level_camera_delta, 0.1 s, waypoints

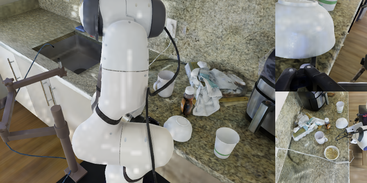R 111 791 652, 86 40 -32, -28 -18 -94, 76. Camera 816, 0 63 78, 100 0 0

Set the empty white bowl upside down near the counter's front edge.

R487488507499500498501
